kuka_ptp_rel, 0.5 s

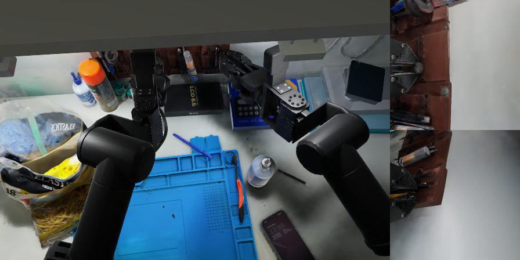R joints -22 -18 26 -97 -33 31 -7, 643 -40 187, 86 43 -30, 41 -90 -11, 17. L joints -22 13 -20 -100 30 44 29, 655 155 168, 92 1 -40, 0 -100 -2, 16. Camera 158 78 833, 41 -3 -91, -7 -100 0

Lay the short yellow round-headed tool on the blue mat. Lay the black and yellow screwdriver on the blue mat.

R: PTP_REL {A1 -1.22, A2 -2.46, A3 1.18, A4 -2.51, A5 -4.17, A6 1.30, A7 -2.90}
R: GRIP(0.0)
L: PTP_REL {A1 -1.44, A2 2.57, A3 -1.19, A4 -2.33, A5 5.55, A6 1.74, A7 3.61}
L: GRIP(0.0)
